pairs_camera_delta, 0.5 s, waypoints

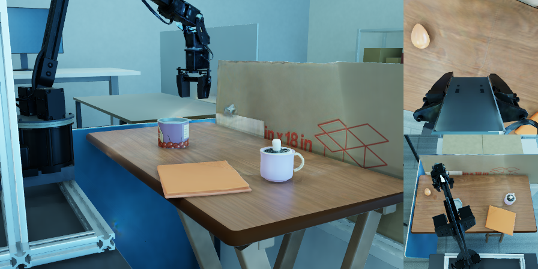R -19 -92 925, 1 98 22, 74 14 -66, 51. Camera 197, 0 -98 -20

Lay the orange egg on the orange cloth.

position x=-42 y=+18 z=+105 rotation rx=+0.2 ry=-2.9 rz=-0.7 grip=+1
